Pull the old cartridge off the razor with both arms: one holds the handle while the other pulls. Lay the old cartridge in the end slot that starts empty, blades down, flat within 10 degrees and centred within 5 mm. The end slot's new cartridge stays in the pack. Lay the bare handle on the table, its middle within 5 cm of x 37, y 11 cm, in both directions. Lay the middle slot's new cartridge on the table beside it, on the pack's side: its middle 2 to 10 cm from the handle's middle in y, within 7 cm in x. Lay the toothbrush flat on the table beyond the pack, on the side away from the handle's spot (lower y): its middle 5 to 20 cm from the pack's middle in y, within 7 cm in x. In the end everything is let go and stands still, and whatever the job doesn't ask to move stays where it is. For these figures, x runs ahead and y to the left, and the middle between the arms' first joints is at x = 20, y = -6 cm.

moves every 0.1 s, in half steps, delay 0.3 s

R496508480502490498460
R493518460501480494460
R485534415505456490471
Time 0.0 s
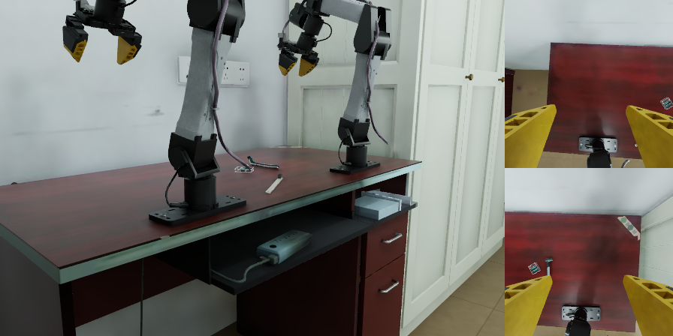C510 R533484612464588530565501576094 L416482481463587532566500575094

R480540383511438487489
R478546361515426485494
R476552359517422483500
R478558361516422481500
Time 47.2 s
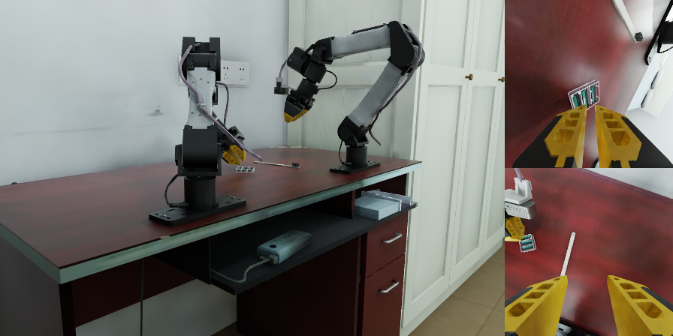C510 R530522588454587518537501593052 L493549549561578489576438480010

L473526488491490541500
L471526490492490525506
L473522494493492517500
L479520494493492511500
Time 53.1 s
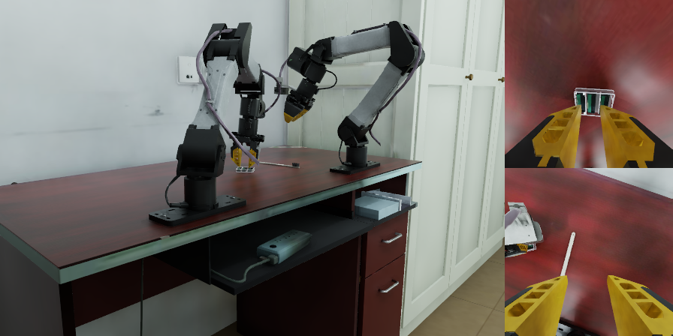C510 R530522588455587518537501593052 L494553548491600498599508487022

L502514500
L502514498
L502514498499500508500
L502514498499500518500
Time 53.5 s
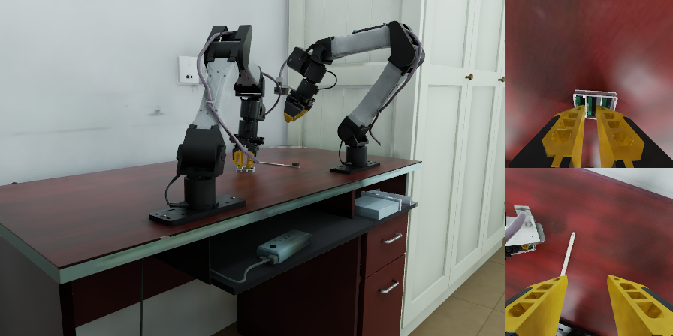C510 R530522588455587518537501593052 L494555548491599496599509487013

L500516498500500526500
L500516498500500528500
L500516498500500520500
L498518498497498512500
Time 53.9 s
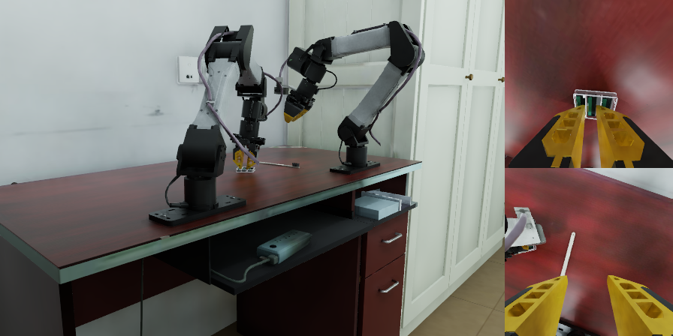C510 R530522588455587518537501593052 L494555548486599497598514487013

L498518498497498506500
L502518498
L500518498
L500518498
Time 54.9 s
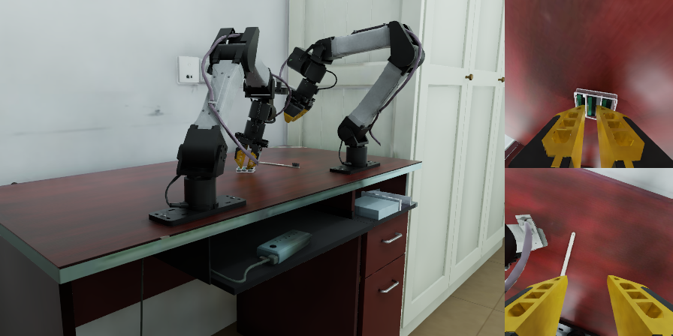C510 R530522588455587518537501593052 L494555548475597498596524487013

L502520496496500498495
L504520496
L504520496
L504520496
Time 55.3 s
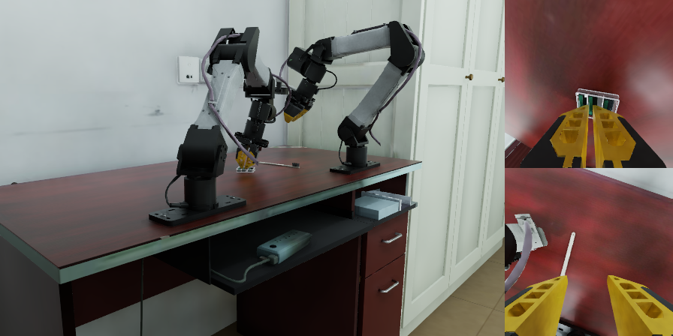C510 R530522588455587518537501593052 L493554548474596498596526487002

L506520496
L504518496496500496506
L504520496496500496506
L504520496496500496505
L504520496496500496505
L504520496496500496505
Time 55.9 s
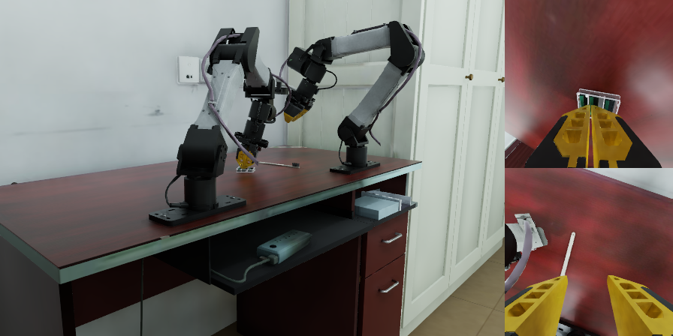C510 R530522588455587518537501593052 L493554548473596498596526487000

L506520496496500496505
L506520496496500496505
L504520496496500496505
L504520496496500496505
L504520496496500496505
L503520494496500496505
L506520496496500496505
L503520494496500496505
L506508498498500496505
L506498500502500496505
L506488501504500496505
L506478503505500494505
L506478503505500494505
L506478503505500494505
L506480503505502486525
L506480503504502478525
L506482500502506472514
L501486494497506468500
L501484494498506476500
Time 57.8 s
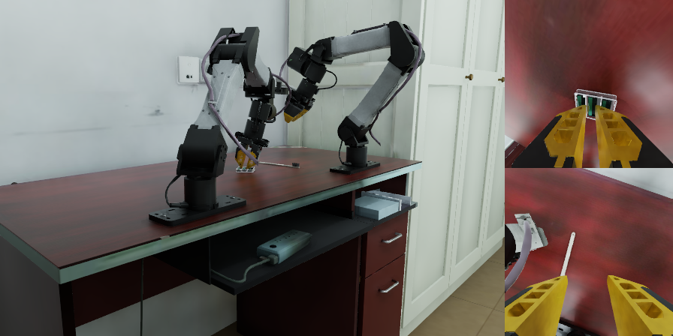C510 R530522588455587518537501593052 L494554549476597500596523487017

L501484494499506486500
L501482494501504492500
L501482494501504494500
L500482494501502494500
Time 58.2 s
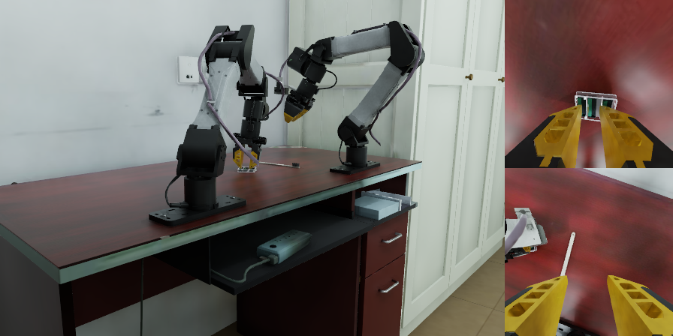C510 R530522588455587518537501593052 L495554549488599499598512486023

L498482496
L496482498
L494482502
L494484504
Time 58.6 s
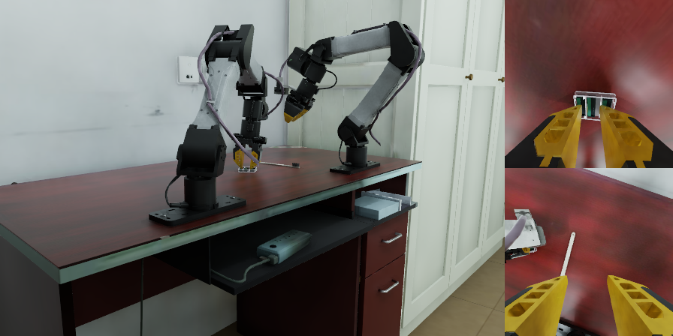C510 R530522588455587518537501593052 L495554548490600498598509485023

L496488504
L496494502
L496498502
hold
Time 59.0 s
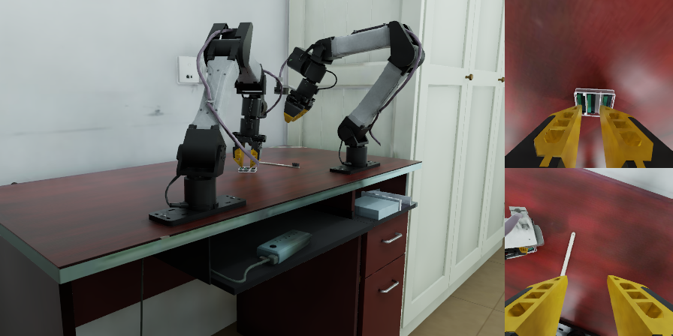C510 R530522588455587518537501593052 L495553548492600499598508484023

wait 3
L500504500498500502500
L500510498
L500516500496500502500
L500522496494500502500
L498526496494500502500
L500532496492502503500
L500532494492502503500
L498532494492500503500
L498532494492500503500
L499532492490500503500
L499532492490500503489
L500532494492500503489
L500526496494500502492
L500516498
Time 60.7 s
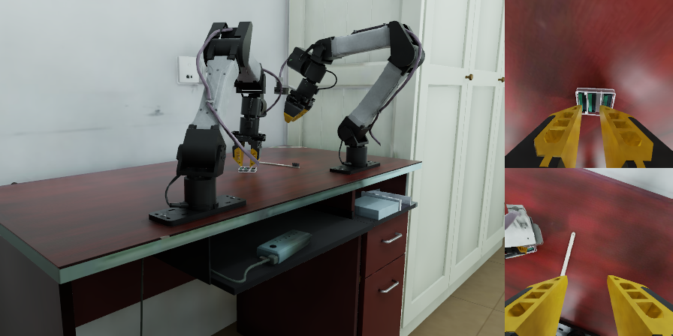C510 R530522588455587518537501593052 L495553548492600499598508484022

L500512498
L500512498
L500512498499500510500
L500512498500500520500
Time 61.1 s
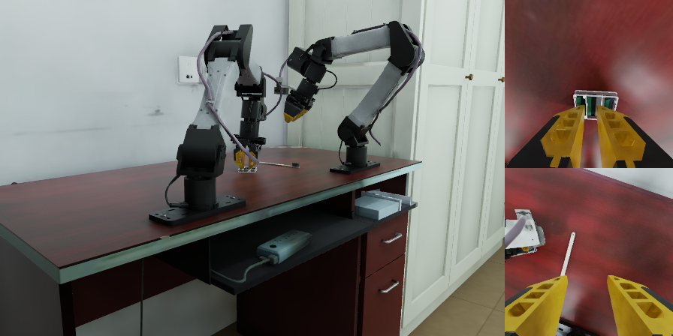C510 R530522588455587518537501593052 L495555548492600497598508484014

L498512498500500528500
L496512500503498532500
L496512500502498524500
L496512500501496516500
L496512498501496508500
L496514498499498506500
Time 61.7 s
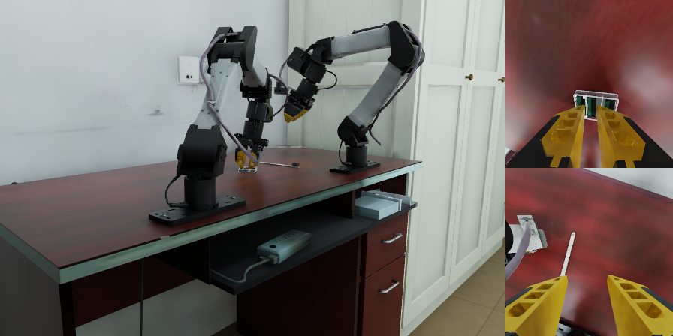C510 R530522588455587518537501593052 L495555548481598498597519483014

L498514496
L500514496
L500514498
L500514498
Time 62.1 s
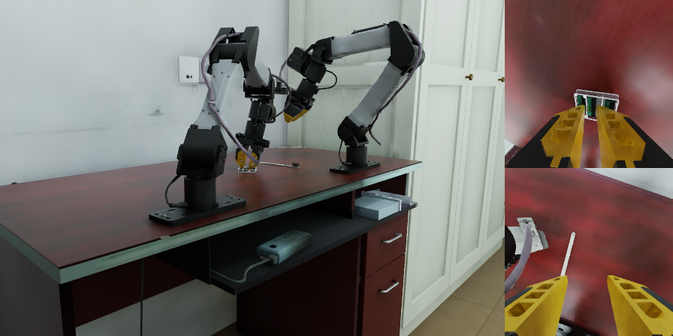C510 R530522588455587518537501593052 L495555548478597498596522484014

L500514498498498504495
L500514496498498504506
L500512496498498504506
L500512496
L500512496
L500512496497498490500
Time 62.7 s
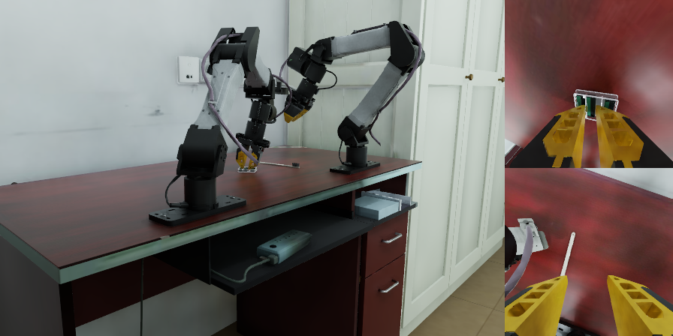C510 R530522588455587518537501593052 L495555548477597498596522483012

L500510496494498476500
L500512496493498464500
L498514494492500456500
L499516492492500452500
L501518488490502453500
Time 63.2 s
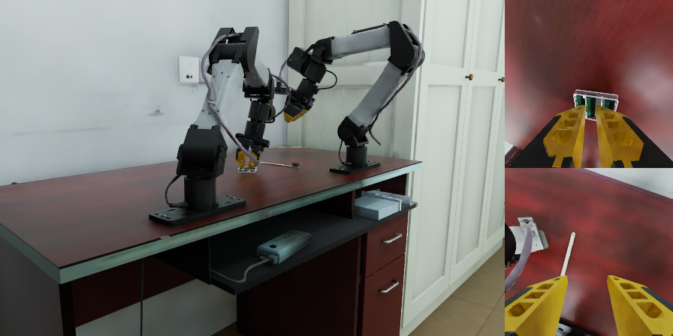C510 R530522588455587518537501593052 L495555548481598497597518484012

L501518488490502457500
L501518488491502461500
L501518488491504463500
L501518488491504465500
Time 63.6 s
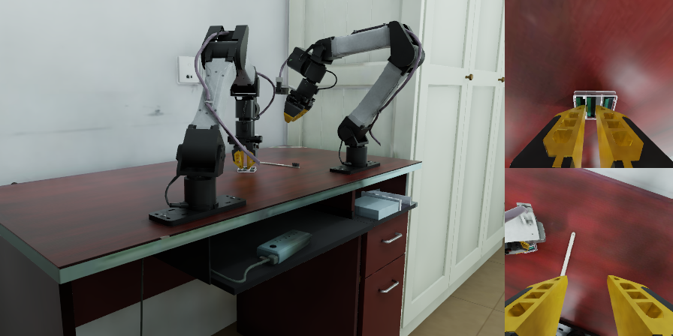C510 R530522588455587518537501593052 L495555549504600495599495485012

L501518488491504465500
L501518488491502465500
L501518488491502465500
L499518488489502465500
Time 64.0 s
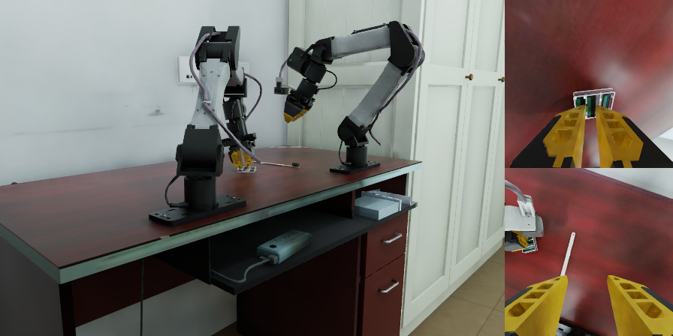C510 R530522588455587518537501593052 L495554549523597493596477485012

L501514490492504471500
L501510492492504475500
L501510492492504479500
L501510492492502479500
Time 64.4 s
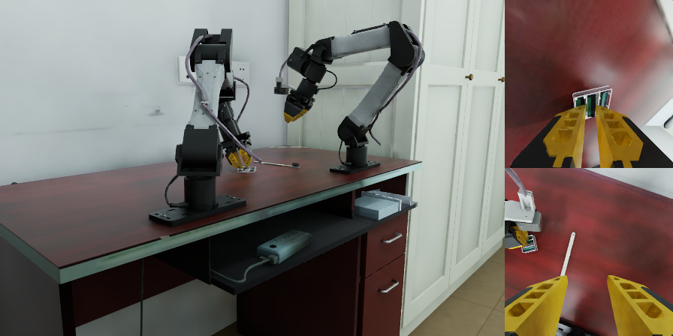C510 R530522588455587518537501593052 L494554549540591491590459486012

L501512492494502478500
L503512492494502478500
L503512492494502478506
L505512492492502479500
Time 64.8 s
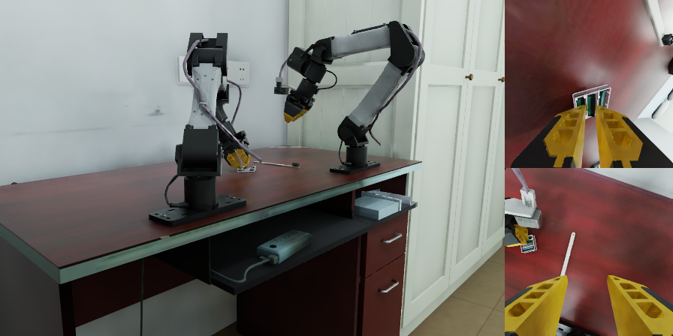C510 R530522588455587518537501593052 L494553549550586489585449487011

L505512492492502477506
L507512493494504476500
L507512493495504484506
L509514493497504490500
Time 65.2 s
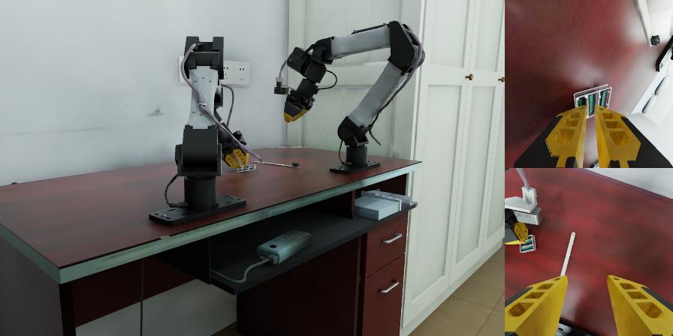C510 R530522588455587518537501593052 L494553549559580488579440488009

L509514493498502496506
L509514493
L509514491
L509512489496502496500
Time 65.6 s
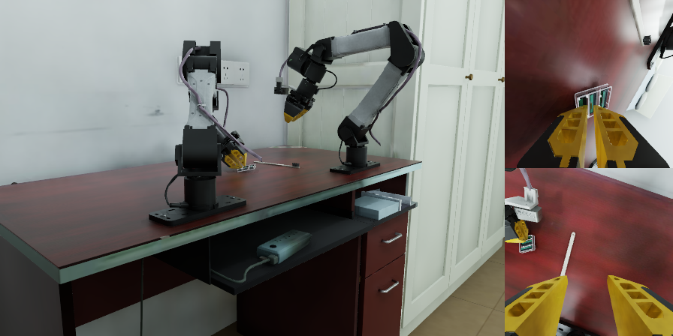C510 R530522588455587518537501593052 L493553549565575487574434488006

L507512489
L503512492
L503512492
L503512492
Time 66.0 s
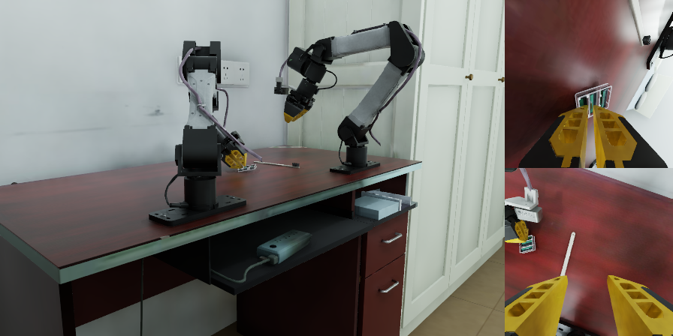C510 R530522588455587518537501593052 L494553549565575487574434488005

L503512494
L501512492
L501512492
L501512492
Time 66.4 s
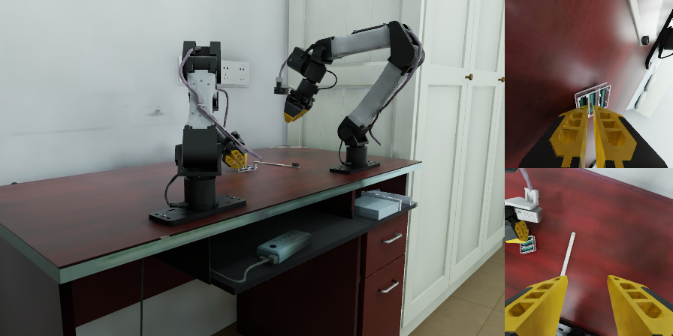C510 R530522588455587518537501593052 L494553549566574487573433488005

L503512492496502500514
L505510492496502500509
L503514492499502518505
L499518492501502536500
L499520490502502552500
L497520490501502562500
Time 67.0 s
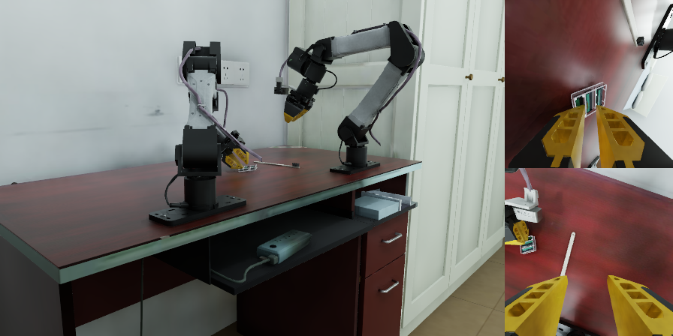C510 R530522588455587518537501593052 L495552549568572487572431489014

L495520488501500564507
L493520489501498564507
L489518487501496560506
L483516487501496556500
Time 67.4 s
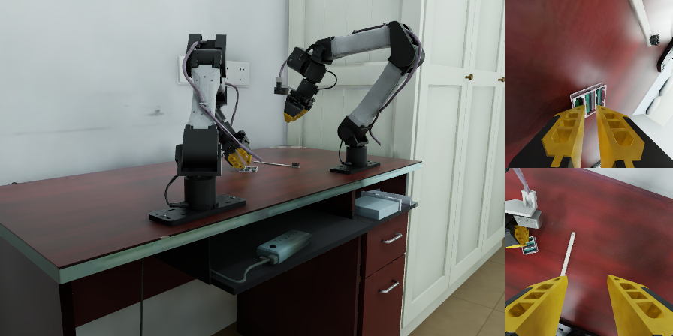C510 R530522588455587518537501593052 L496553549553584489583446485014

L479516488500494552500
L475516488502494550500
L473516486502494550500
L469514487502494550500
